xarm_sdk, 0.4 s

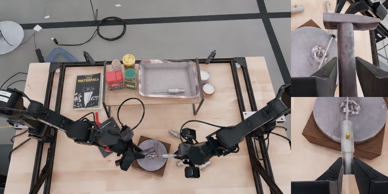R -116 -101 77, 2 62 -78, 100 -2 1, 12. L -116 44 125, -23 -84 -49, -77 -15 62, 22. Camera -296 31 1046, 42 -1 -91, -3 -100 0
right.set_servo_cartesian([-116.2, -101.2, 76.6, 179.3, -38.7, 89.4])
right.set_gripper_position(127)
left.set_servo_cartesian([-116.3, 44.4, 125.3, 128.4, -38.0, -41.5])
left.set_gripper_position(231)

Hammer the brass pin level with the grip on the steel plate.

right.set_servo_cartesian([-116.6, -19.3, 70.9, 179.0, -38.8, 90.0])
right.set_gripper_position(0)
left.set_servo_cartesian([-127.8, 80.3, 133.3, 101.9, -5.9, -31.8])
left.set_gripper_position(0)
